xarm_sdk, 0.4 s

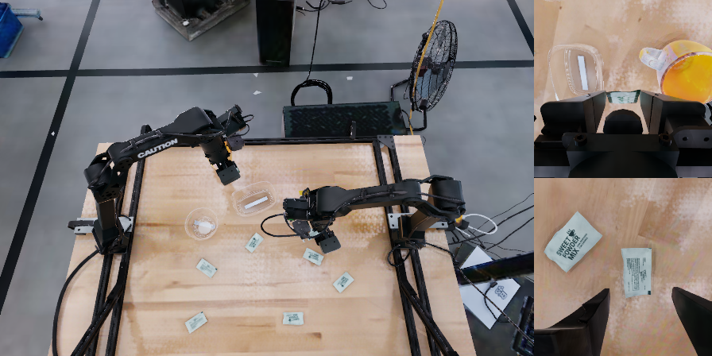R 28 -178 56, -1 -2 -100, 94 33 -1, 51. L 202 101 148, 0 -16 -99, 90 43 -7, 37. Camera -211 -28 996, 40 0 -91, -2 -100 -1
right.set_servo_cartesian([28.1, -177.9, 55.8, -179.4, 0.9, 109.4])
right.set_gripper_position(546)
left.set_servo_cartesian([202.3, 100.8, 148.1, -175.8, 8.1, 116.1])
left.set_gripper_position(397)

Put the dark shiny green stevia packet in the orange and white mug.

right.set_gripper_position(552)
left.set_servo_cartesian([267.3, 125.4, 149.7, -178.6, 2.8, 128.3])
left.set_gripper_position(326)
